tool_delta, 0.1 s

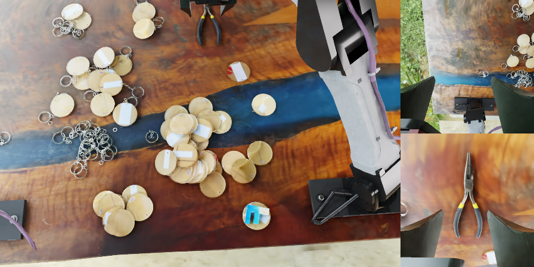R 14 680 541, -2 93 37, 100 0 6, 67. L -502 403 349, -6 86 51, 100 2 8, 87. Camera 715, 0 94 34, 100 0 0

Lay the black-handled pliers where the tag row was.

R488504514498497499501 L500500500
